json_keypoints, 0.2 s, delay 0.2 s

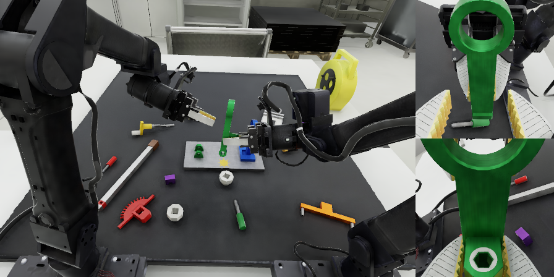R 229 -14 186, 4 98 -19, 86 -13 -50, 22. L 258 33 222, -29 -91 -29, -86 12 50, 38. Camera -155 38 522, 76 -1 -65, 2 -100 4
{"right": {"points": [224.1, -131.6, 209.3, 211.1, -11.2, 196.4, 246.7, -16.7, 175.8]}, "left": {"points": [293.0, 142.3, 256.5, 233.2, 36.1, 236.5, 283.1, 29.4, 207.4]}}

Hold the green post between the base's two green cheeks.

{"right": {"points": [224.1, -131.6, 209.4, 220.4, -12.6, 191.2, 237.5, -15.3, 181.2]}, "left": {"points": [291.0, 142.3, 259.4, 231.6, 35.7, 240.8, 281.4, 28.8, 211.9]}}
